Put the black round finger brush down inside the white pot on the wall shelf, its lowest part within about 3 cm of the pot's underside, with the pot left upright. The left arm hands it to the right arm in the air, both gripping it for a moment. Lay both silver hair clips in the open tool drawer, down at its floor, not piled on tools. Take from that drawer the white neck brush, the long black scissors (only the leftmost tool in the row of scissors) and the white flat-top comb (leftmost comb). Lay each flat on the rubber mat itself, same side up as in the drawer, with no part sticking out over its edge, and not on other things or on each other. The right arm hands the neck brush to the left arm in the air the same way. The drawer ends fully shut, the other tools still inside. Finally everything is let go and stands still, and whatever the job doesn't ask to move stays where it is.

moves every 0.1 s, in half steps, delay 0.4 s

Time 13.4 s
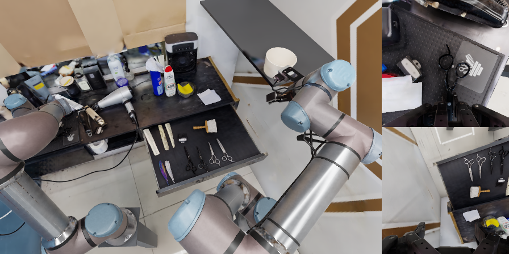C558 R589658388497588548400499497088 L313755397502600498570497429013

L502478498
L500466498500500500534
L500454502500500500534
L500448502502500500535
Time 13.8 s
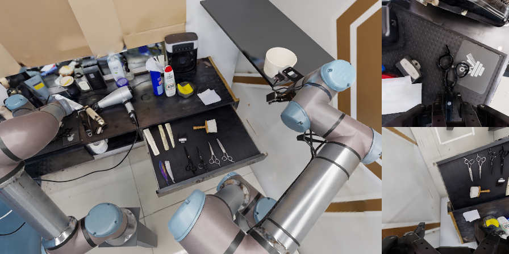C558 R589658388497588548400499497088 L313756397502600498570497428027

L500454502502500500535
L500464502502500500523
L498476502500500502508
L498484502
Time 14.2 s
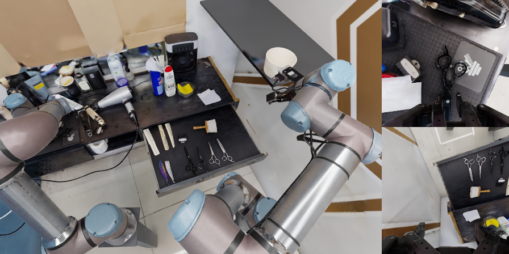C558 R589658388497588548400499497088 L313753397502600497570496429032

L498490502
L498492502
L500492502
L500494502
